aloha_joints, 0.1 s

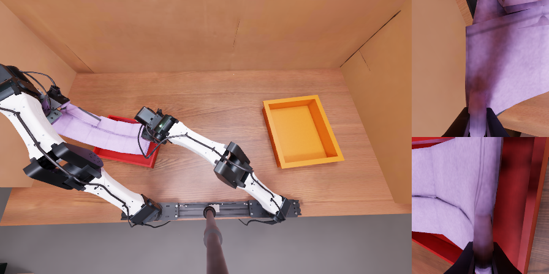R joints 57 145 133 -47 -10 72, 314 273 100, 13 52 -85, -18 -83 -53, 11. L joints 40 127 132 -70 -25 74, 346 638 234, 3 57 -82, -45 -72 -52, 12. Camera 63 32 796, 33 -1 -94, -2 -100 0
[0.707, 2.219, 2.309, -1.216, -0.436, 1.286, 0.13, 0.994, 2.529, 2.321, -0.828, -0.182, 1.255, 0.12]

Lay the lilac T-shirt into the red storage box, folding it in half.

[0.703, 2.235, 2.350, -1.294, -0.463, 1.219, 0.00, 1.016, 2.616, 2.363, -0.798, -0.181, 1.279, 0.00]
